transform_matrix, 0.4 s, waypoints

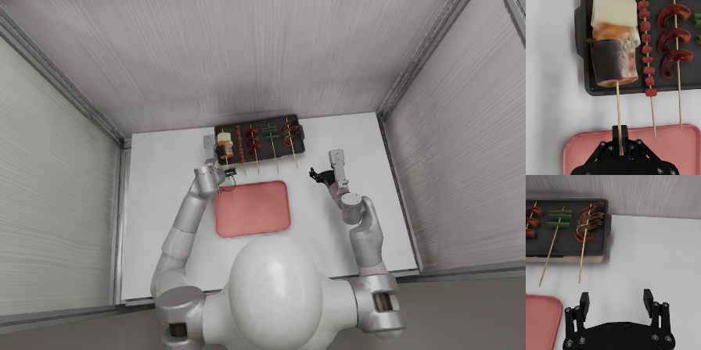R 452 -218 162, 77 13 -63, 16 -99 -1, 71. L 490 135 103, 40 -19 -89, 8 -97 25, 3. Camera 48 27 1289, 33 -2 -94, -8 -100 -1
right matrix: 0.618 0.156 0.770 0.452 0.092 -0.988 0.126 -0.218 0.781 -0.007 -0.625 0.162; gripper: 0.071
left matrix: 0.911 0.082 0.404 0.490 0.172 -0.966 -0.193 0.135 0.375 0.245 -0.894 0.103; gripper: 0.003

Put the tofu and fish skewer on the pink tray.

left matrix: 0.935 0.050 0.351 0.361 0.132 -0.968 -0.212 0.091 0.330 0.244 -0.912 0.126; gripper: 0.000
